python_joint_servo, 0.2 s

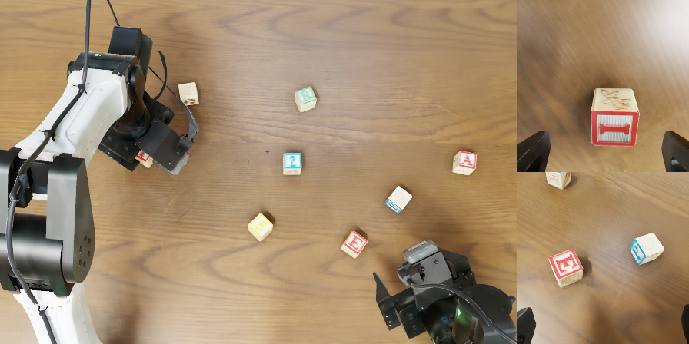R joints 6 2 9 -44 -10 -19, 180 -201 101, 77 25 -59, 42 -89 17, 89. L joints -7 119 85 -55 0 117, 392 211 49, 3 1 -100, -84 54 -2, 69. Camera 37 20 914, 34 0 -94, 0 -100 0
right.servo_j([0.111, 0.030, 0.154, -0.759, -0.176, -0.325])
right.gripper.move(0.089)
left.servo_j([-0.124, 2.068, 1.491, -0.961, 0.002, 2.049])
left.gripper.move(0.069)

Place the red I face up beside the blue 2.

left.servo_j([-0.121, 2.123, 1.468, -0.934, 0.007, 2.052])
